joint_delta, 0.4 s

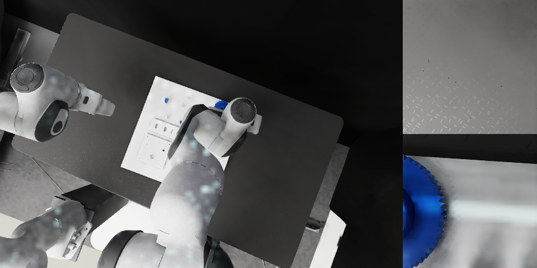R joints 30 38 -23 -119 30 151 26, 569 -203 28, 0 0 -100, 6 -100 0, 42. L joints 7 4 -5 -147 0 150 47, 449 268 142, -1 -1 -100, 0 -100 1, 28. Camera 448 -132 910, 4 2 -100, 35 -94 0

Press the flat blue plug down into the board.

R521458474477478480512501 L500500500500500500500502
